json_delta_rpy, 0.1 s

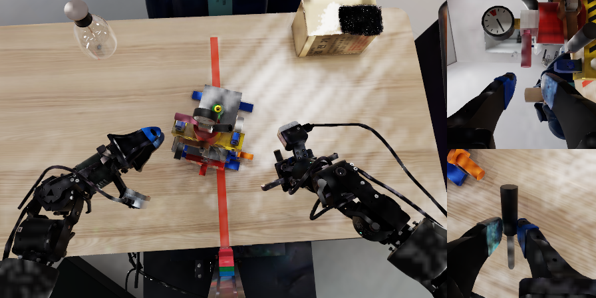R 264 -141 69, 31 22 -92, 36 -93 -10, 13. L 309 104 208, 51 -86 1, 2 -1 -100, 26. Camera 154 1 750, 22 -2 -98, -5 -100 1

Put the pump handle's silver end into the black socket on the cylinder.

{"right": {"position": {"x": 1.0, "y": 2.3, "z": 9.3}, "rotation": {"roll": 2.7, "pitch": -3.0, "yaw": -1.4}, "grip": 0.00}}
